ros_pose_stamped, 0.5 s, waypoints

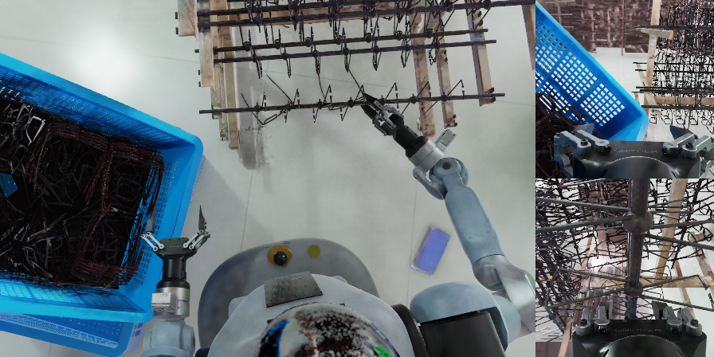R 489 -306 459, 83 56 0, 0 0 -100, 54. L 302 205 558, 95 -16 -27, -17 -99 0, 104. Camera 171 21 1525, 15 -3 -99, -21 -98 0
right_pose: {position: {x: 0.4891, y: -0.3060, z: 0.4586}, orientation: {x: -0.624, y: 0.331, z: -0.333, w: 0.625}}
right_gripper: {position: 0.0538}
left_pose: {position: {x: 0.3021, y: 0.2049, z: 0.5581}, orientation: {x: 0.793, y: -0.066, z: 0.604, w: 0.052}}
left_gripper: {position: 0.1036}

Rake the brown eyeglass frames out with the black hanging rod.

right_pose: {position: {x: 0.4941, y: -0.3027, z: 0.4579}, orientation: {x: -0.624, y: 0.336, z: -0.333, w: 0.623}}
right_gripper: {position: 0.0000}
